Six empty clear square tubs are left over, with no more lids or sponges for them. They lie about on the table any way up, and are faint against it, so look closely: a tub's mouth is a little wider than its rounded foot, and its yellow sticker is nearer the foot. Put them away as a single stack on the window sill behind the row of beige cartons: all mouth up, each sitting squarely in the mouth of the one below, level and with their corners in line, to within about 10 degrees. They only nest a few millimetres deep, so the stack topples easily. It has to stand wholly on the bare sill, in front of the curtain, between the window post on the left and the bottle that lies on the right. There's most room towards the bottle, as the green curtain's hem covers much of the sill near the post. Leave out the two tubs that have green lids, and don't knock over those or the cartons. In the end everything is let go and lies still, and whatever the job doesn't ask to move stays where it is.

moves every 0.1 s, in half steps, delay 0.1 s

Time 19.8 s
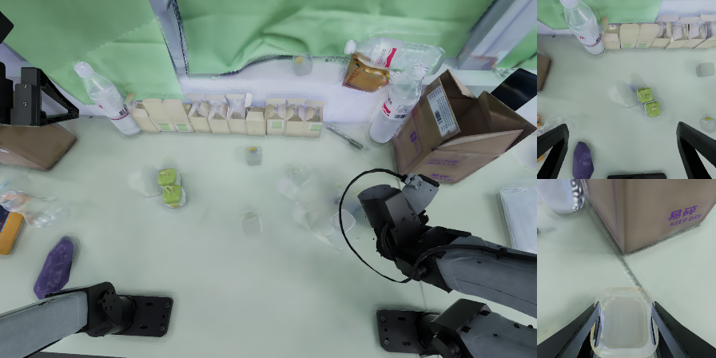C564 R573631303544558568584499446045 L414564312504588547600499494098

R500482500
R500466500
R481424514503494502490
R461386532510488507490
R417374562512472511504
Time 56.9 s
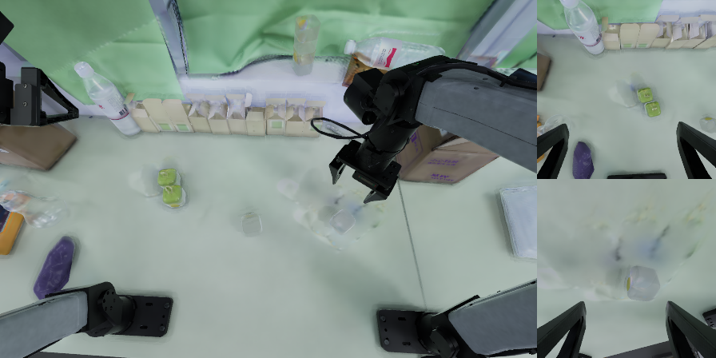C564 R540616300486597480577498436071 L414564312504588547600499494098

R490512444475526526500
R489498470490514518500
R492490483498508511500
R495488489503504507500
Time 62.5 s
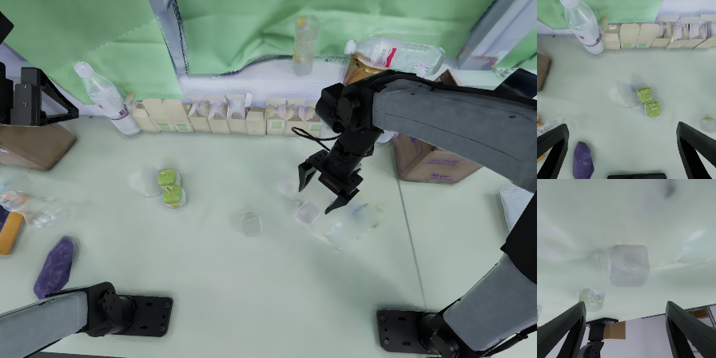C564 R521619297466588466570499429071 L414564312504588547600499494098

R496498495
R498498496
hold
hold
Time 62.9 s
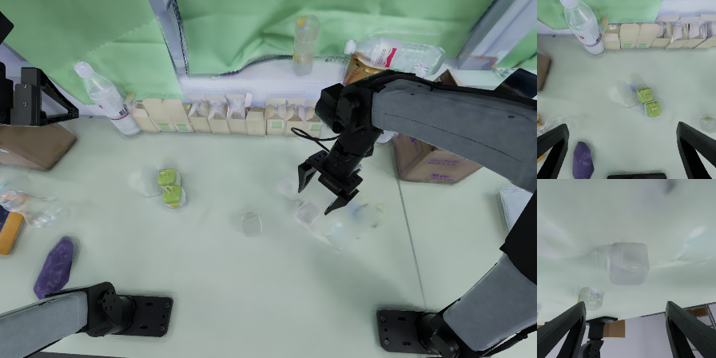C564 R521619297466587465571499429071 L414564312504588547600499494098

hold
R498518496500504500500
R496536492500508500500
R495558482497510498500
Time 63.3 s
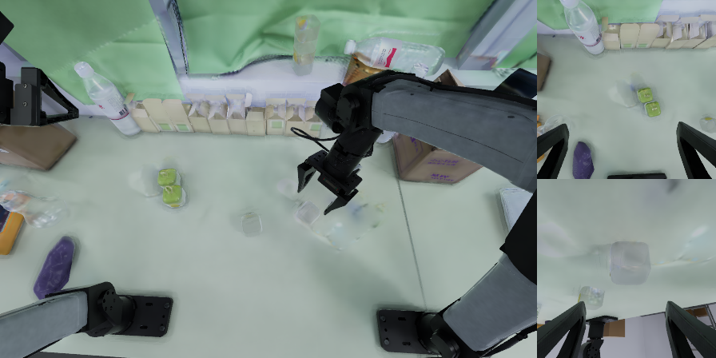C564 R519620298464587467571502429071 L414564312504588547600499494098

R500568471493512495500
R501564474492510494500
R503558475491508496500
R504538481491506496500
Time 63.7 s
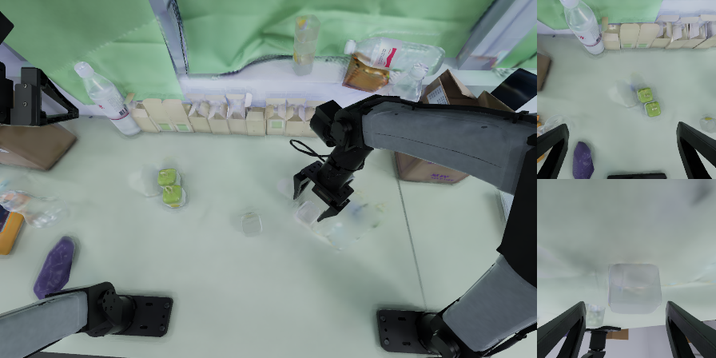C564 R518629296463587468569502427071 L414564312504588547600499494098

R505522482493506495500
R506512487495504497500
R506510487495504497500
R508510488497504498500
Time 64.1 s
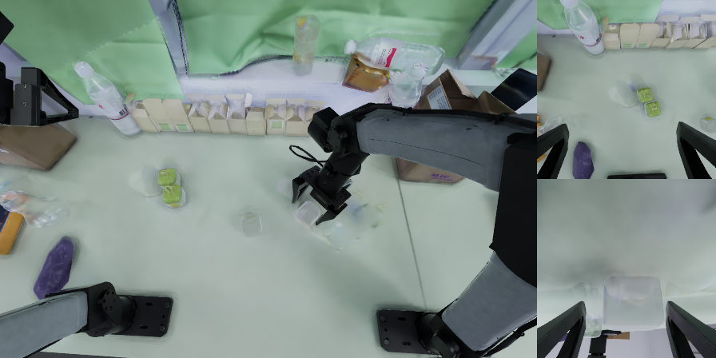C564 R518631295463587466568501427071 L414564312504588547600499494098

R508510488497504498500
R506506492
hold
hold
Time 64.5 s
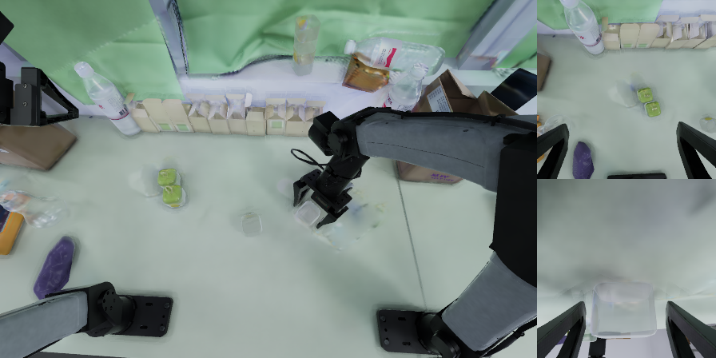C564 R519633293464587465567498426071 L414564312504588547600499494098

hold
hold
R501496503
R501496503
R501496503502500501466
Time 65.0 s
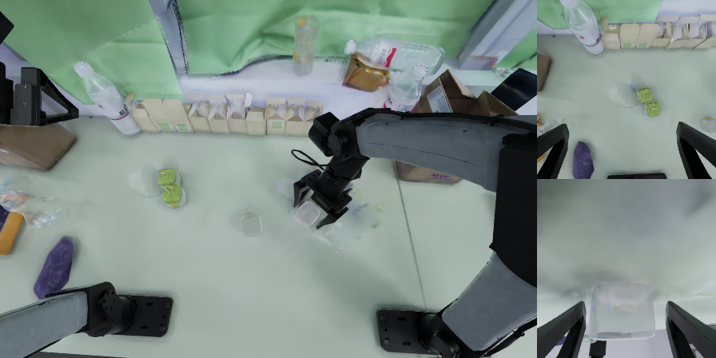C564 R519633293464586465567498426071 L414564312504588547600499494098

R501496503502500501466
R501496503502500501484
R501496503502500501494
R499496502500500500494
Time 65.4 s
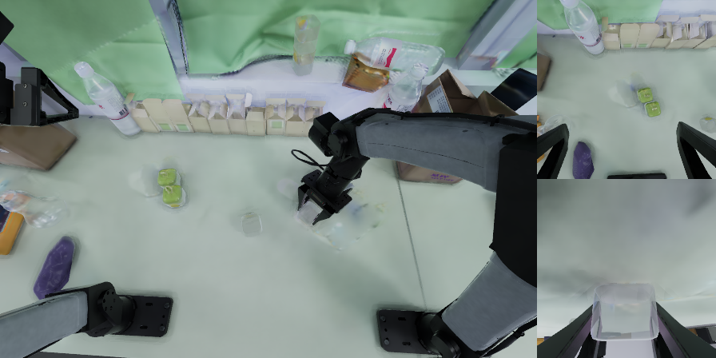C564 R519633293464587465567498426044 L414564312504588547600499494098

R499496502500500500494
R499480502502500501504
R498462503
R497454515519496484500
R493452532536494469500
R494468544553492451500
R501486549561494440500
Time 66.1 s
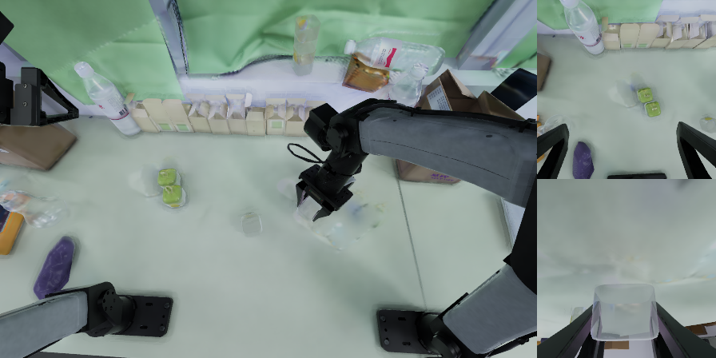C564 R517627294471592472569500428044 L414564312504588547600499494098

R510498556566496431500
R516500562571498428500
R515496571577498429500
R517496575579498430500
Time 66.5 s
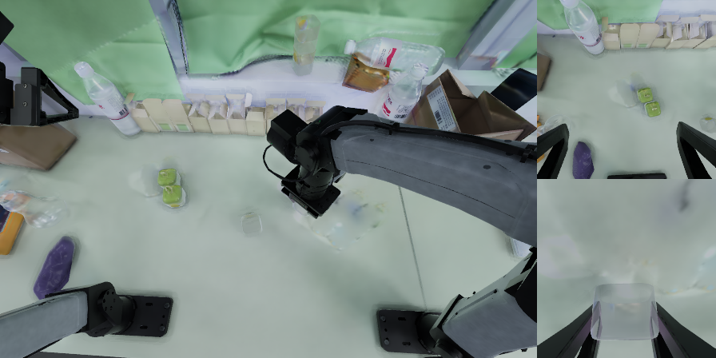C564 R516626297501600500575500433044 L414564312504588547600499494098

R518500573580500429500
R518500573580500429500
R512494574583498431500
R508486573587496433500
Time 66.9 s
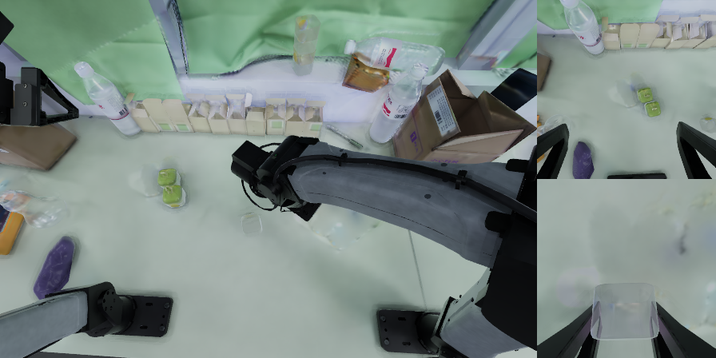C564 R517627305534586539578497437044 L414564312504588547600499494098

R504486568582494440500
R501486562577494448500
R499494550560494461500
R496502538545494473500
